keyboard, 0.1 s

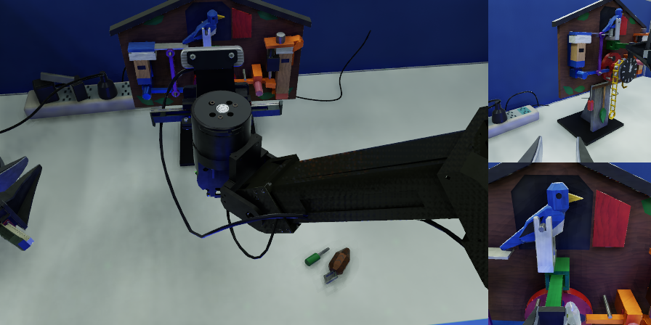R -42 383 518, -9 0 100, 100 0 9, 15. L -283 430 385, 53 -14 84, 85 0 -53, 22. Camera 618, 0 73 68, 100 0 0

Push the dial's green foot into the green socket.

R> w1 x15 L> x1
